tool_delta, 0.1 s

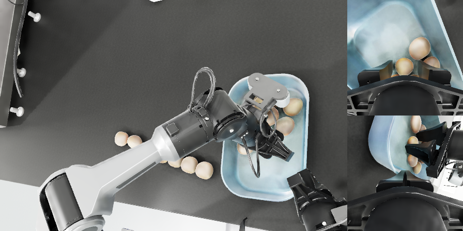R -106 623 49, -31 57 76, -24 -82 52, 0. L -186 666 134, 1 100 0, -78 1 63, 49. Camera 693, -50 83 26, 86 52 0

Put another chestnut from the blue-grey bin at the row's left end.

R500494500503500500500 L501500508499502500499
